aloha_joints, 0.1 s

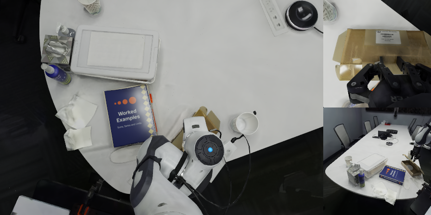R joints -27 30 2 -134 -3 164 -90, 458 -197 136, -1 2 -100, -91 40 1, 40. Camera 464 -94 1011, 11 3 -99, 26 -96 0
[-0.469, 0.523, 0.041, -2.331, -0.049, 2.855, -1.564, 0.46]

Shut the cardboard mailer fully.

[-0.400, 0.609, 0.009, -2.299, -0.061, 2.913, -1.494, 0.46]
